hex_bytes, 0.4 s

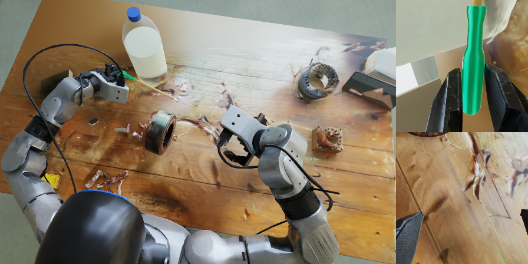R 89 581 169, -38 87 32, 56 -6 83, 81. L -229 662 393, 41 62 67, -32 79 -53, 16. Camera 797, 0 95 30, 100 0 0

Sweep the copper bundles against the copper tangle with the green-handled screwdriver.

80E8117F77EE7FC7E700C63298382A6997EA7B8FFF
